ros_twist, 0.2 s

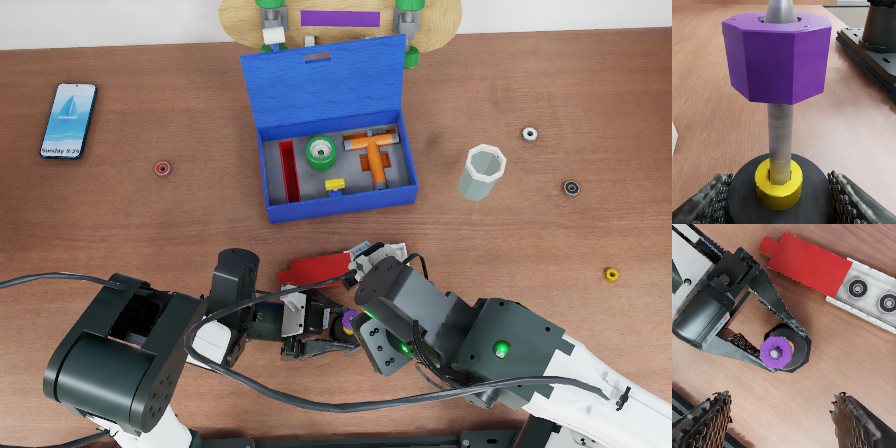R 169 -25 197, 33 35 -88, 54 -83 -13, 48. L 183 11 61, -10 -97 -22, -99 10 1, 47. Camera 23 20 891, 37 0 -93, -3 -100 -1

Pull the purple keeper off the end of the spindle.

right_twist: {linear: {x: -0.037, y: 0.011, z: 0.011}, angular: {x: -0.55, y: 0.10, z: 0.47}}
right_gripper: {position: 0.043}
left_twist: {linear: {x: -0.001, y: -0.003, z: -0.053}, angular: {x: -0.02, y: -0.01, z: 0.00}}
left_gripper: {position: 0.001}
